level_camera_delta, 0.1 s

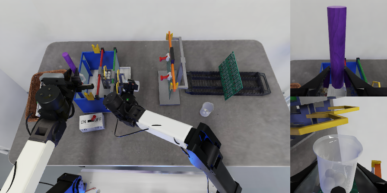R -74 687 426, 8 36 93, 17 -92 34, 48. L -266 525 389, 0 18 98, 100 0 0, 18. Camera 870, -2 88 48, 100 2 0

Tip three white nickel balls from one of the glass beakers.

R500498499500502479456 L500500500500500500482
